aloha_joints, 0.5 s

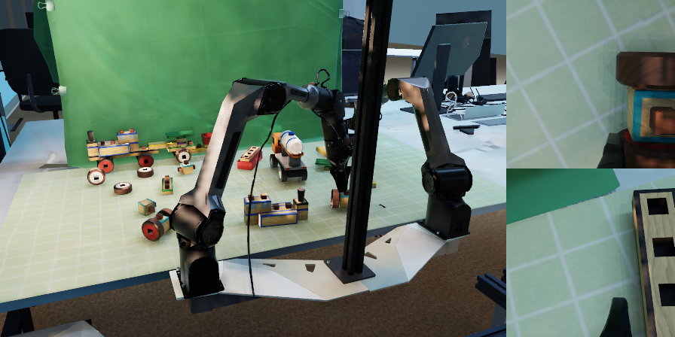R joints -11 133 -105 -3 22 10, 600 -424 59, 66 -18 -73, -29 -96 -2, 59. L joints -63 120 -99 -11 66 58, 169 -127 75, -11 -21 -97, -89 46 0, 52. Camera -689 424 499, 88 -31 -36, -33 -94 0
[-1.103, 2.088, -1.731, -0.195, 1.147, 1.013, 0.52, -0.189, 2.315, -1.827, -0.058, 0.386, 0.166, 0.59]

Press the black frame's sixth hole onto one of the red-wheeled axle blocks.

[-1.103, 2.088, -1.731, -0.195, 1.147, 1.013, 0.52, -0.185, 2.337, -1.838, -0.103, 0.356, 0.187, 0.58]
